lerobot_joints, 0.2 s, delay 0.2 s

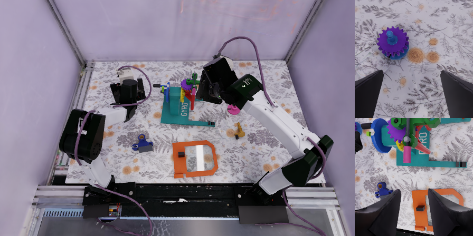R joints 39 86 93 -56 15 45, 309 -66 287, 67 23 -70, -4 -94 -35, 40. L joints -20 100 51 18 -28 -14, 459 262 108, 87 25 -42, 27 -96 -1, 80. Camera -194 15 965, 51 2 -86, 1 -100 -1
{"right_j1.pos": 39.3, "right_j2.pos": 86.2, "right_j3.pos": 93.1, "right_j4.pos": -55.8, "right_j5.pos": 14.5, "right_j6.pos": 44.8, "right_grip.pos": 48, "left_j1.pos": -20.2, "left_j2.pos": 100.3, "left_j3.pos": 51.0, "left_j4.pos": 17.9, "left_j5.pos": -27.9, "left_j6.pos": -13.8, "left_grip.pos": 95}

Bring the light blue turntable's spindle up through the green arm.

{"right_j1.pos": 39.3, "right_j2.pos": 86.2, "right_j3.pos": 93.1, "right_j4.pos": -55.8, "right_j5.pos": 14.5, "right_j6.pos": 44.8, "right_grip.pos": 49, "left_j1.pos": -14.1, "left_j2.pos": 106.5, "left_j3.pos": 54.1, "left_j4.pos": 24.9, "left_j5.pos": -23.3, "left_j6.pos": -10.6, "left_grip.pos": 95}
